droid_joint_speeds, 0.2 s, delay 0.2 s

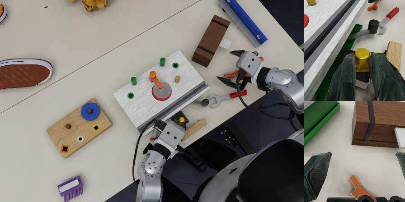R joints 11 -41 -23 -37 25 48 29, 263 -235 55, 80 26 -54, 41 -90 16, 82. L joints -10 36 -23 -41 -21 41 -33, 211 -17 58, 31 -88 -37, -94 -33 0, 15. Camera 164 128 771, 20 -15 -97, -59 -81 1

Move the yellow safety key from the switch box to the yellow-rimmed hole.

[0.00, 0.00, 0.00, 0.00, 0.00, 0.00, 0.00, 0.00, -0.15, -0.04, 0.14, -0.22, -0.16, 0.40, 0.03, 1.00]
